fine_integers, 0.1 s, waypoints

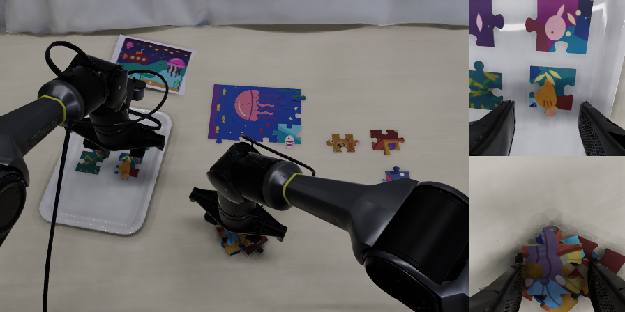R 250 -5 22, -1 -2 -100, -42 -91 2, 48. L 378 207 57, 3 9 -100, -16 -98 -9, 52. Camera 4 -1 754, 47 0 -88, 1 -100 0
24994,-470,2236,30483,-6794,-128,4771,37834,20694,5668,-30450,2412,-282,5191

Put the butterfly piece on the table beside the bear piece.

25268,-413,2274,30608,-6741,-97,4758,37913,20669,5722,-30492,2396,-268,5162
